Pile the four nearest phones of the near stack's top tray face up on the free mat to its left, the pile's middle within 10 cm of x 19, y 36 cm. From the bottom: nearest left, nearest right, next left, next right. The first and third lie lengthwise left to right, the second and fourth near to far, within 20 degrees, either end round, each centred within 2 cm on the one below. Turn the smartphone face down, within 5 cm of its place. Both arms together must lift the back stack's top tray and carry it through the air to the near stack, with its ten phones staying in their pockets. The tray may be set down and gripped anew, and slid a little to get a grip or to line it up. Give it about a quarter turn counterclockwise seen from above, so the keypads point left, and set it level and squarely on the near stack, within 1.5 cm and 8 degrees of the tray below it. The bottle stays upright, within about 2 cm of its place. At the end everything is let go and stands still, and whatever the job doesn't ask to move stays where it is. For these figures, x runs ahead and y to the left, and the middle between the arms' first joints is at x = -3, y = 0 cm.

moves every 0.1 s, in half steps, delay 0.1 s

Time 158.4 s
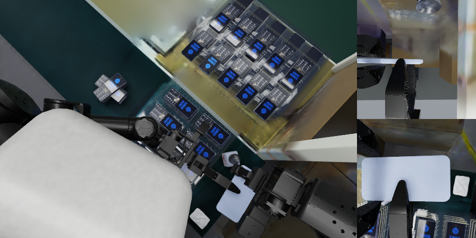C580 R556685232500600500417500555080e578590161 L549680222583499444499400500021e414660272

L499502498500500503540
L499502498498500501540
L499504498500500500539
L499504498500500500525
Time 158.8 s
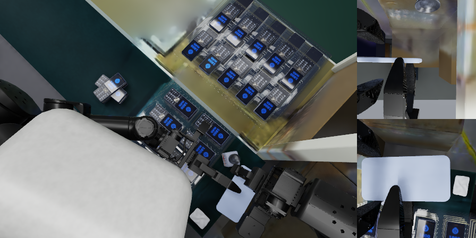C580 R556685232500600500417500555080e578590161 L549680222583500445500400500073e414660272

L500502497500500500513
hold
hold
hold
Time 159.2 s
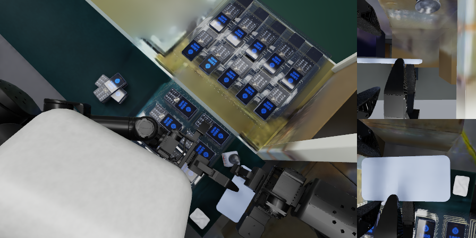C580 R556685232500600500417500555080e578590161 L549681222583500445500400500092e415660272

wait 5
L500498503503502497500e501500507
L499496508512506493500e506496526
L497494521526512484500e514490554
L496492535538516476500e521482581
L491492549545522470500e525472602
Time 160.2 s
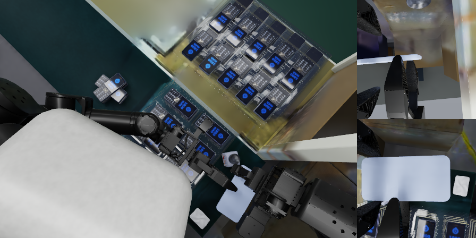C580 R556685232500600500417500555080e578590161 L548680224580500440491401489092e416659279

L486496561553528466500e530458616
L479504580560532468500e529442622
L473512598562532471500e523428621
L466512615562534474500e517416616
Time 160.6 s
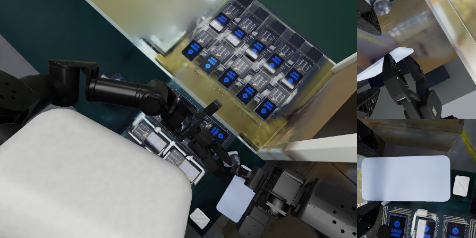C580 R556685232500600500417500555080e578590161 L545680237567508426464416459092e421650300

L460510627560534478500e511408606
L458506640560530484500e500404594
L456502644555526488500e493404579
L457494633546522493500e489412561
